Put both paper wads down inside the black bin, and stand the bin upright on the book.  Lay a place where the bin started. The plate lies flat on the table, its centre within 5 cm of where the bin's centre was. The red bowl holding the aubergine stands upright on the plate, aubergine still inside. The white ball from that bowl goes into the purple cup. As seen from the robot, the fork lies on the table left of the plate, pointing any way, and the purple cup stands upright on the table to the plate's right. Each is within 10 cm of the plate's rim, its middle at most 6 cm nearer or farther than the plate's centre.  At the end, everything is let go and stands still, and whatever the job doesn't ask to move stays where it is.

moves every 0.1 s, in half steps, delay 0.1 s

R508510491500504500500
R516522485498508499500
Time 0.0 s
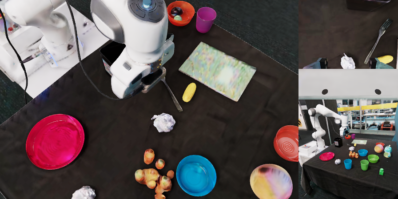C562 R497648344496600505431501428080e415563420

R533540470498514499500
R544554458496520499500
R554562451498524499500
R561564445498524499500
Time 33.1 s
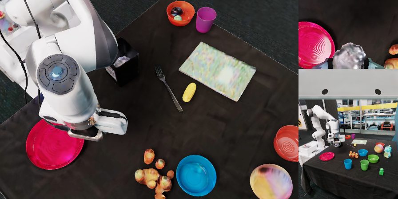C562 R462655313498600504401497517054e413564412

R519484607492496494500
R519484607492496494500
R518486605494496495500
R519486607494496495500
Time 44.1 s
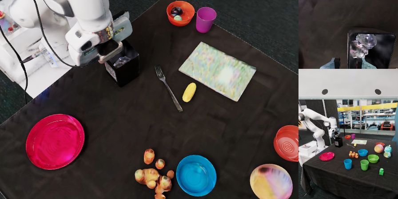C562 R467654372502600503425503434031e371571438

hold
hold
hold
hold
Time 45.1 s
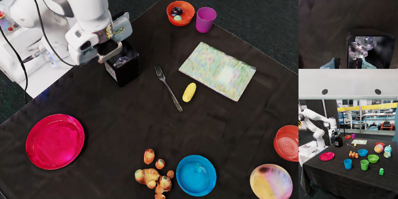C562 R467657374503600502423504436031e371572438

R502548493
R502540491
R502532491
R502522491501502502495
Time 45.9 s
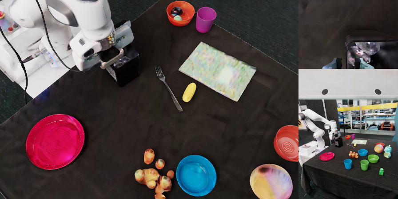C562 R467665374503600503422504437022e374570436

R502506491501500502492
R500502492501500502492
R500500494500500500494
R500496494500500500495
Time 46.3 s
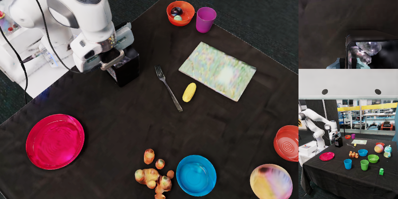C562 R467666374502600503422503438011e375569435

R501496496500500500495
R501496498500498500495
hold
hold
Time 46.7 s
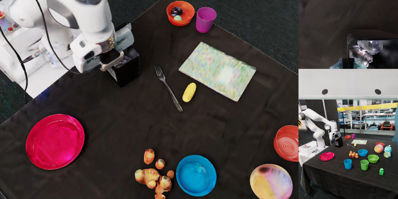C562 R467666373502600503421503438003e376569435

hold
hold
R501482502500500500506
R501466502
R499438502
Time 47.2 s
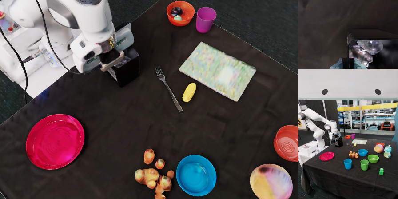C562 R467665372502600502422503438003e376569435

R498414507
R496412509
R496418514
R494446514
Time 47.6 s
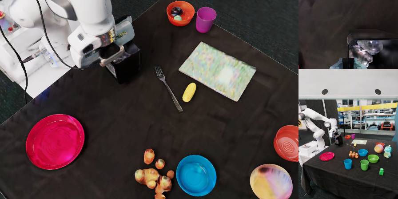C562 R468656371501600501422502437003e374570437

R494468516
R494484516
R494492516
R496492516
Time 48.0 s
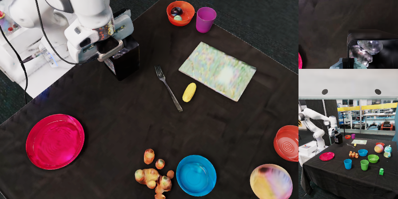C562 R468651371502600501422502437003e372571438

R496492516
R495492512
R496494507
R497496503
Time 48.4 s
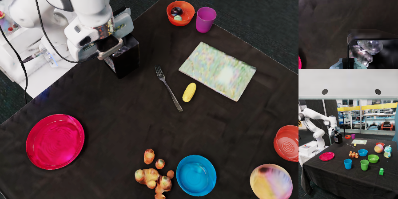C562 R468651373502600502422503438003e371572439

hold
hold
R501504502
R501504502
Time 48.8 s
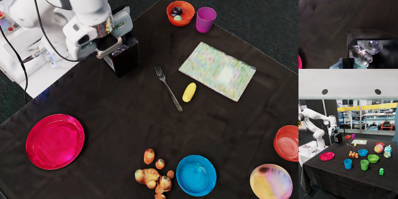C562 R467650373502600503422503438003e370572439

R501504502
R500504500
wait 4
R508488500
R515476500
R542470500
R565466502
R588474502
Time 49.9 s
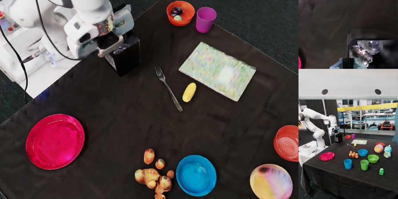C562 R469648374503600502422504438003e371572439

R602486502
R610498497
R615506494
R617510493501504504500
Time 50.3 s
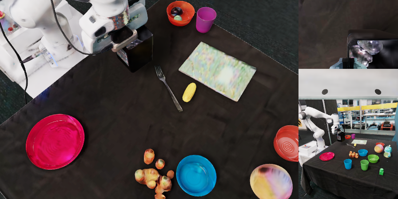C562 R480645375503600503422504438003e378568435

R617512493
R619512493
R619512493
R619512493
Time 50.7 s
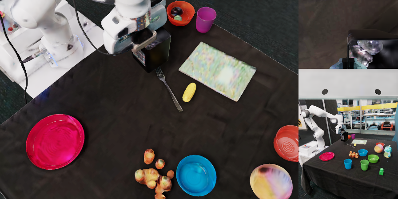C562 R494647376503600503421504438003e391564430

R619512493
R617512495
R617512495498504501500
R617512495
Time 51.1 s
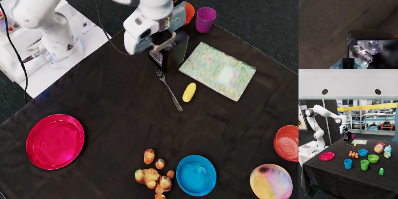C562 R508648377502600503421504439003e404562425

R619512495
R619512495
R619512495
R620514496
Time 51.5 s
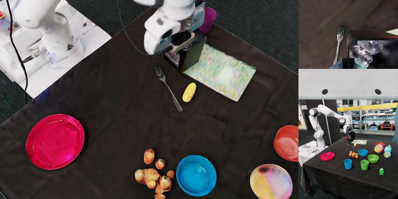C562 R522649377502600503421504439003e416563422

R620514496498504501500
R620516496
R618516497
R616522498
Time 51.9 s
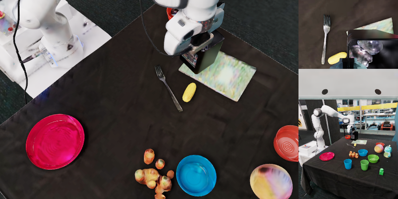C562 R536651378503600503420504440003e428565419

R608526498
R585522498
R568528497
R555528496
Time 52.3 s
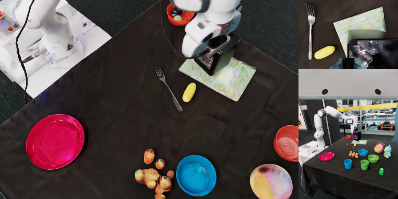C562 R549654378503600502420504440003e439569417

R548528499
R541526498
R537522500500504500500
R531520499
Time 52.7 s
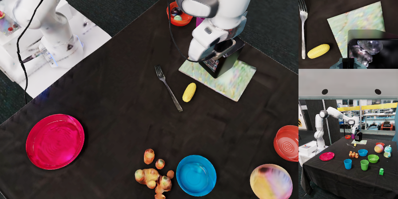C562 R554658378502600503420503440003e444572416

R527520499
R523520500
R523522500
R521520500
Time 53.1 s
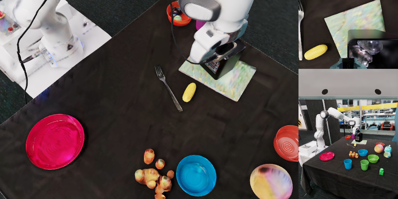C562 R555661378502600504419503441003e447573415

R520516498
R518510499
R518506499
R516504499
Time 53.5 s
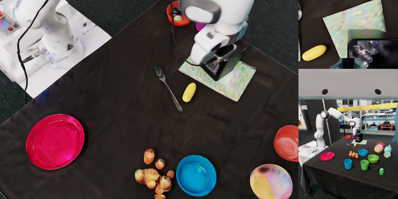C562 R555663378501600504419503441003e448574415

R516502499
R516502499
R514504498498500499523
R510504499498500501523
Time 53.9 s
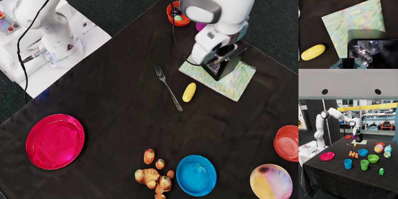C562 R557663378502600503419504441007e448574415

R505504496498500501514
R501504496
R498502494
R497502497
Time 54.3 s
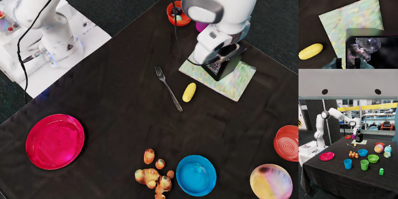C562 R558663378503600503419504442025e449575415

hold
hold
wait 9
R498482499
R496466499
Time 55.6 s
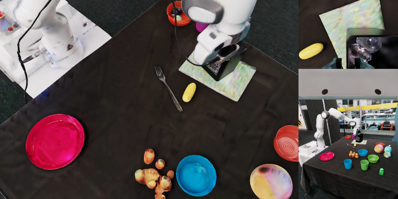C562 R558663378503600503419504441025e449575415

R491430496
R482398495
R459388487501500504500
R440394480499500504500
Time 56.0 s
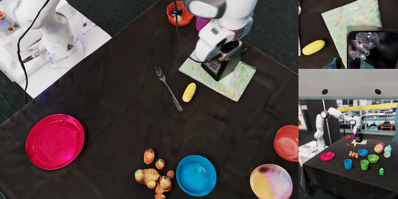C562 R558656377503600502419504441025e447573416

R419428471498500509500
R405458467497498511500
R397492467497496511500
R393510469497496511500
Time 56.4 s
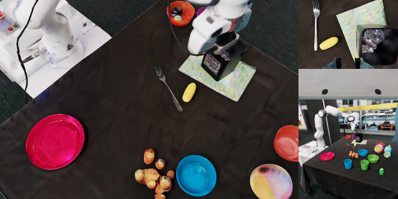C562 R549645372500600499418500442025e440570416

R392520471496496509500
R392520473496494509500
R394520472496494507500
R397518474497494505500
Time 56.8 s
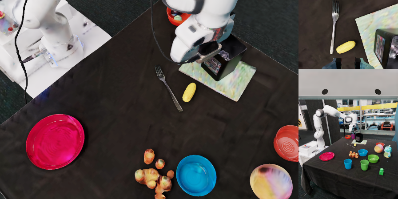C562 R536649366494600496418493443025e433567417

R396518472497494503500
R396518472497494503500
R396518472495494504500
R399520473495494504500
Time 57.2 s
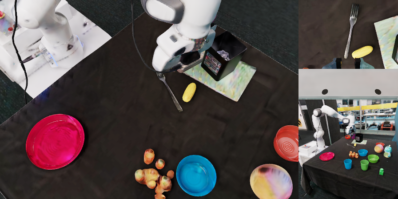C562 R523653360489599494419488443025e427565417

R399520473495494504500
R400520473497494503500
R400518473497494503500
R400518473497494503500
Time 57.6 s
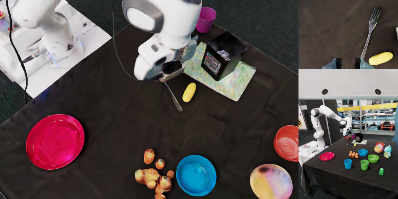C562 R509657354485599491420483443025e421564418

R402518472495494504500
R402518472495494504500
R402518472495494504500
R402518472497494503500
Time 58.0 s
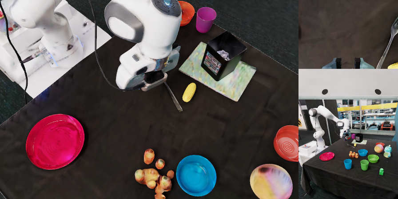C562 R496661348482598488421478443025e416563419

R405518473497494503500
R405520473497494503500
R405520473495494504500
R406520471495494504500
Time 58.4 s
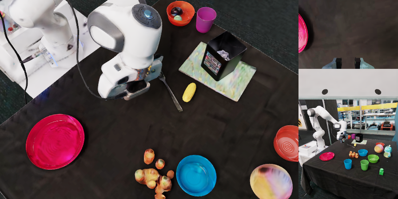C562 R483665343478596485422473443025e412563419

R406518471495494504500
R406518471495494504500
R406518471497496503500
R407518473497496503500
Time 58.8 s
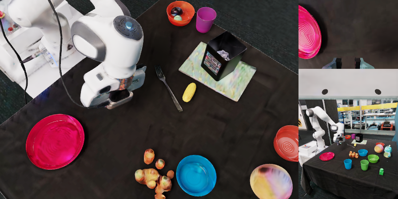C562 R470669337474595482424469443025e409563419

R409520472496494501500
R416520475496494501500
R435514484
R447514488498496501500
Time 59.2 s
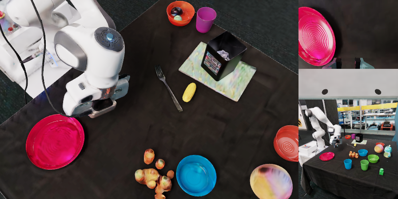C562 R457673332471594480425465444025e407563419

R455512490
R460514491498496501500
R464514490498496501500
R468512491
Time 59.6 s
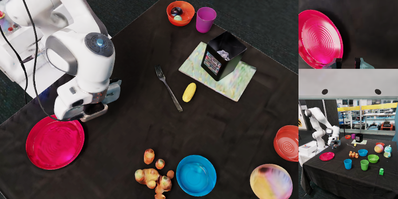C562 R451675330470593479425464444025e406563419

R475514493499496502500
R481516493
R484520494499496502500
R486522494
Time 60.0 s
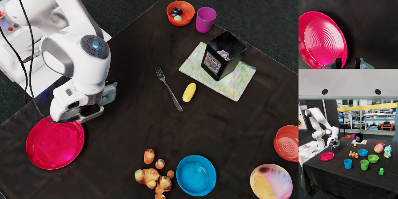C562 R448677329470593478426462444025e406563419

R486520494497498503500
R488516493
R492510494
R494506495
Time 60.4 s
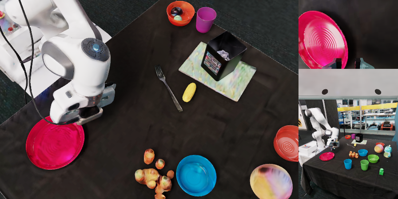C562 R447679329468592477428461443025e407563418

R495504497
R495502497
R495502497
R495502497
hold
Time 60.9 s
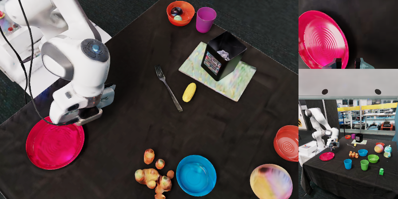C562 R446679328468592476428460443025e407563418

hold
hold
R503500503
hold
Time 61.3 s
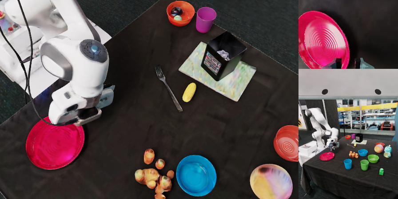C562 R446680328469592476428461443025e408563417

hold
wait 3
R497510497
R494522493
R489534491
